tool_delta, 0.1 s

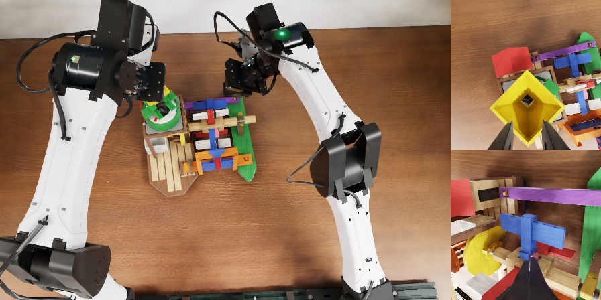R 8 769 458, -57 82 -2, 82 57 10, 0. L -147 610 382, 5 88 47, 99 0 -10, 21. Camera 914, 0 93 37, 100 0 0

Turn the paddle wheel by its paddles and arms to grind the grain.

R491486505501502497500 L490478487500499500501
